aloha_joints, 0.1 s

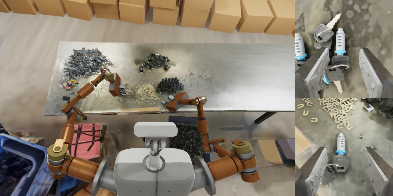R joints 150 -85 -84 -96 30 92 -27, 528 -149 59, 42 49 -76, 76 -66 0, 33. L joints -1 68 -43 -67 -68 89 43, 612 221 58, 0 -29 -96, -100 2 0, 26. Camera -130 46 1284, 49 -3 -87, -1 -100 2
[-0.019, 1.187, -0.755, -1.166, -1.179, 1.556, 0.745, 0.31, 2.626, -1.484, -1.468, -1.683, 0.519, 1.602, -0.471, 0.40]

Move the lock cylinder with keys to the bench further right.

[-0.025, 1.188, -0.754, -1.160, -1.180, 1.559, 0.746, 0.31, 2.631, -1.489, -1.477, -1.642, 0.516, 1.574, -0.484, 0.39]
